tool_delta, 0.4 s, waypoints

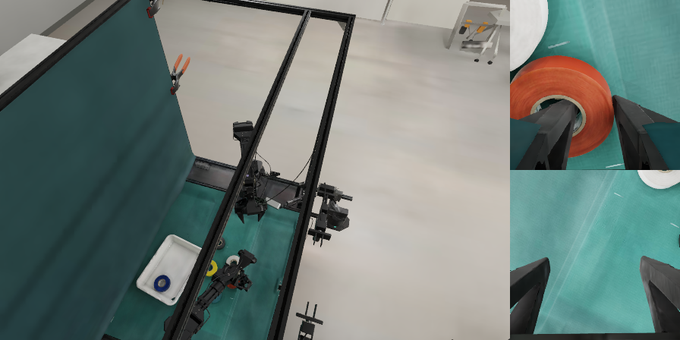R -19 1252 603, 4 91 -41, -99 -4 -17, 65. L -87 1443 361, 0 100 1, 85 0 -52, 24. Camera 1459, 0 82 58, 100 0 0

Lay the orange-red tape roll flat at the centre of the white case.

R500500500500500500501 L501491424500503499476
